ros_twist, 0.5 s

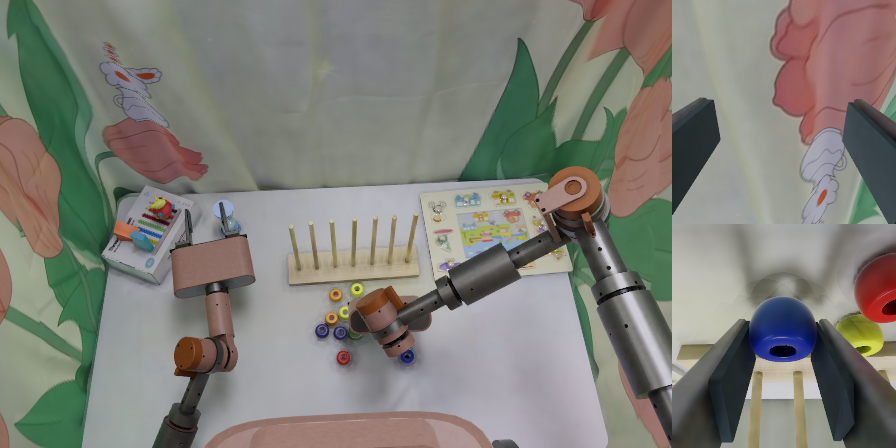R 418 -87 36, 57 1 -82, 0 100 0, 27. L 557 253 175, 98 18 0, -18 98 0, 59. Camera -8 -2 1171, 47 0 -88, -4 -100 -2

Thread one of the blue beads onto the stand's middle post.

right_twist: {linear: {x: 0.043, y: 0.037, z: 0.240}, angular: {x: 0.00, y: 0.00, z: 0.03}}
right_gripper: {position: 0.000}
left_twist: {linear: {x: 0.000, y: 0.000, z: 0.000}, angular: {x: 0.00, y: 0.00, z: 0.00}}
left_gripper: {position: 0.060}
